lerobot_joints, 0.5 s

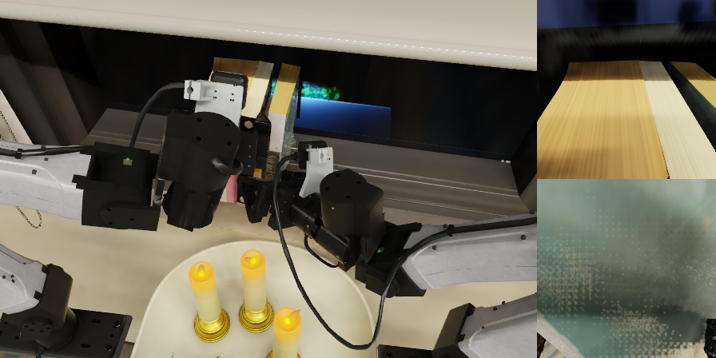R joints 62 72 21 41 15 31, 216 -2 186, 68 71 -16, 59 -67 -45, 94. L joints -77 72 52 2 -72 -14, 229 45 310, 99 -7 -10, -8 -100 -5, 80. Camera -217 -57 683, 66 8 -75, 12 -99 0
{"right_j1.pos": 61.9, "right_j2.pos": 71.7, "right_j3.pos": 21.4, "right_j4.pos": 40.8, "right_j5.pos": 14.7, "right_j6.pos": 30.5, "right_grip.pos": 100, "left_j1.pos": -76.6, "left_j2.pos": 71.9, "left_j3.pos": 51.9, "left_j4.pos": 2.4, "left_j5.pos": -72.2, "left_j6.pos": -13.7, "left_grip.pos": 85}

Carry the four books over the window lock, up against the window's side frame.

{"right_j1.pos": 66.4, "right_j2.pos": 85.9, "right_j3.pos": 33.3, "right_j4.pos": 51.2, "right_j5.pos": 19.1, "right_j6.pos": 32.2, "right_grip.pos": 100, "left_j1.pos": -73.0, "left_j2.pos": 56.2, "left_j3.pos": 42.4, "left_j4.pos": 8.3, "left_j5.pos": -60.7, "left_j6.pos": -12.3, "left_grip.pos": 50}
